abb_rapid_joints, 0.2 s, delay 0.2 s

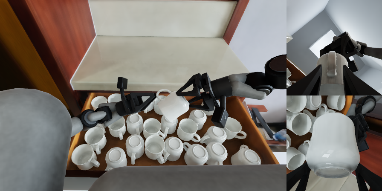R joints -58 81 -69 -126 -50 -37 0, 374 -83 288, 18 79 -58, -5 60 80, 67. L joints -13 58 -44 -112 90 10 -68, 404 18 269, 6 -88 47, -63 34 70, 30. Torso joints 703. Base. Camera 64 57 624, 70 -2 -72, -1 -100 1
T_ROB_R: MoveAbsJ [-58.0,81.3,-69.4,-126.3,-49.5,-36.6,0.2], vmax, fine, tool0;
T_ROB_R: g_MoveTo 67.2;
T_ROB_L: MoveAbsJ [-13.3,57.8,-44.2,-111.7,89.5,9.7,-68.0], vmax, fine, tool0;
T_ROB_L: g_MoveTo 30.1;
Set_torso [702.6];
Set_base [0.0,0.0,0.0];

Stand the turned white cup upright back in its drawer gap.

T_ROB_R: g_MoveTo 26.1;
T_ROB_L: MoveAbsJ [-13.8,56.4,-44.7,-112.5,89.6,9.7,-65.9], vmax, fine, tool0;
T_ROB_L: g_MoveTo 29.5;
Set_base [-0.3,-0.2,0.0];
